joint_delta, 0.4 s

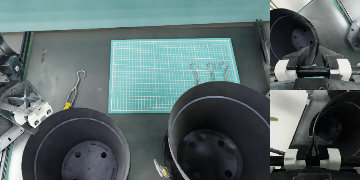R joints 54 -9 -2 -20 85 28, -249 -201 328, -2 42 -91, 91 39 16, 1. L joints -7 -28 28 -20 87 115, -98 255 255, -36 -2 -93, 49 84 -21, 27. Camera -275 16 767, 45 1 -89, -1 -100 -2

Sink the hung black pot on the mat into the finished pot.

R497496635494385540499 L500500500500500500501
